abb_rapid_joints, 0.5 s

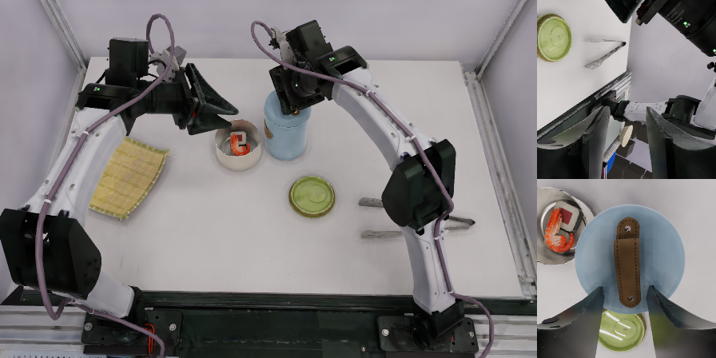R joints 31 126 127 -54 -1 2, 456 -23 185, 51 32 -80, 51 -86 -3, 38. L joints -8 87 82 -37 48 -52, 341 109 300, 40 -80 -45, 11 -44 89, 32. Camera -175 13 945, 50 2 -87, 2 -100 0
T_ROB_R: MoveAbsJ [31.4,126.1,127.0,-54.3,-0.7,1.8], vmax, fine, tool0;
T_ROB_R: g_MoveTo 38.1;
T_ROB_L: MoveAbsJ [-8.5,87.2,82.4,-36.7,48.3,-51.8], vmax, fine, tool0;
T_ROB_L: g_MoveTo 32.3;

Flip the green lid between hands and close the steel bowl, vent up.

T_ROB_R: MoveAbsJ [34.1,113.3,119.4,-58.2,9.5,15.1], vmax, fine, tool0;
T_ROB_R: g_MoveTo 37.5;
T_ROB_L: MoveAbsJ [-11.2,95.8,92.3,-52.0,29.9,-40.1], vmax, fine, tool0;
T_ROB_L: g_MoveTo 28.6;
